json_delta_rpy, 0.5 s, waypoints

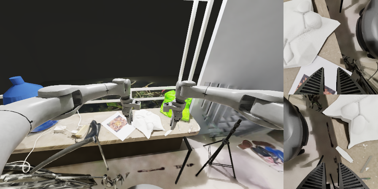R 560 -204 144, 0 5 -100, 99 -13 0, 29. L 607 113 146, 4 -7 -100, -98 19 -5, 30. Base. Camera 40 25 731, 86 0 -50, 0 -100 0

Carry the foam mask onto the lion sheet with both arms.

{"right": {"position": {"x": -0.2, "y": 0.2, "z": -0.1}, "grip": 0.25}, "left": {"position": {"x": -0.1, "y": 0.2, "z": -0.2}}, "base": {"forward": 19.0, "left": -4.6, "turn_left": 0.7}}
